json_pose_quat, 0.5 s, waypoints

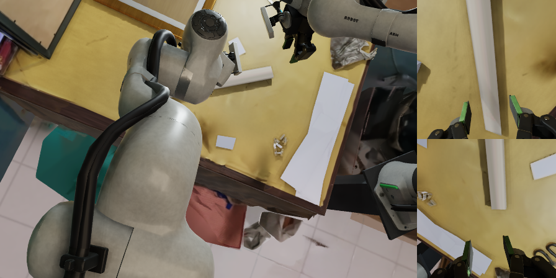R 486 -204 149, -31 3 -95, 95 -9 -31, 49. L 512 86 81, 0 0 -100, -100 9 0, 62. Camera 264 288 1014, 7 -21 -98, -34 -93 17
{"right": {"position": [0.486, -0.204, 0.149], "rotation": [0.118, -0.731, -0.664, 0.106], "gripper": 0.049}, "left": {"position": [0.512, 0.086, 0.081], "rotation": [0.001, 0.673, -0.739, -0.002], "gripper": 0.062}}

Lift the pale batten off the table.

{"right": {"gripper": 0.050}, "left": {"position": [0.511, 0.085, 0.014], "rotation": [0.001, 0.664, -0.747, -0.001]}}
